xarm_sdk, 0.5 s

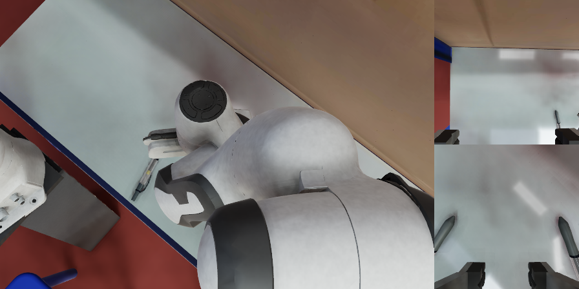R 270 37 54, -1 3 -100, 71 -70 -3, 37. L 335 319 312, 1 0 -100, 2 -100 0, 78. Camera 77 -161 1063, 21 17 -96, 64 -77 0
right.set_servo_cartesian([270.3, 36.6, 54.1, -178.5, -0.7, 45.4])
right.set_gripper_position(402)
left.set_servo_cartesian([334.8, 318.6, 312.4, 180.0, -0.8, 1.2])
left.set_gripper_position(850)

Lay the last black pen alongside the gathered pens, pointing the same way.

right.set_servo_cartesian([218.1, 74.0, 67.9, -179.9, 0.1, 28.4])
right.set_gripper_position(391)
